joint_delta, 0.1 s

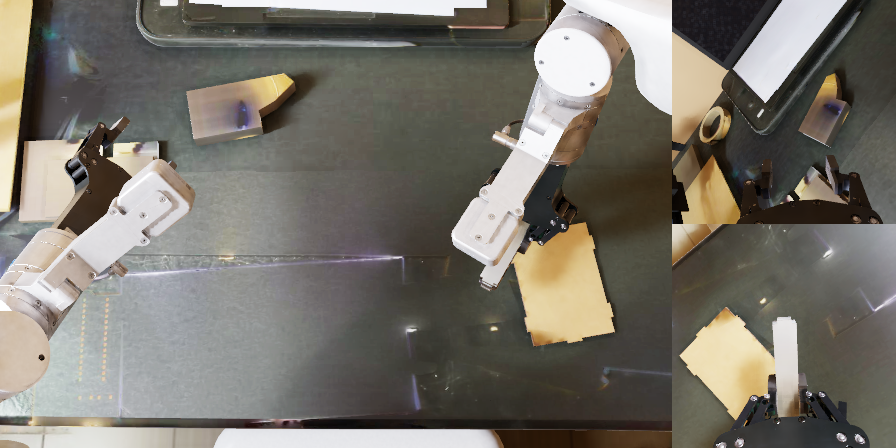R joints 96 28 -129 -77 27 -22 69, 363 -151 54, -38 7 -92, 50 85 -14, 18. L joints 21 12 -7 -129 36 24 -46, 418 215 134, 83 -25 -50, -53 -65 -54, 53. Camera 151 15 856, 27 2 -96, 1 -100 -2

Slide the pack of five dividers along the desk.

R497469507538568572527485 L534524559482559449537495
